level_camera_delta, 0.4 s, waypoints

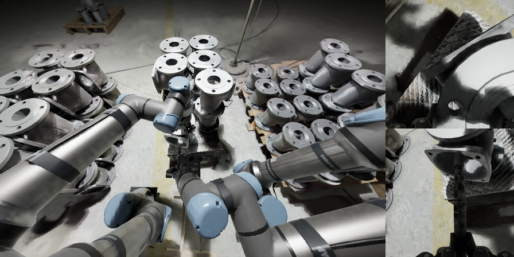R -72 538 83, -33 84 43, 94 34 5, 16. L -50 571 306, 0 100 -1, -69 0 73, 64. Camera 962, -1 88 47, 100 1 0

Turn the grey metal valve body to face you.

R500500500500500500484 L510495510501474500457
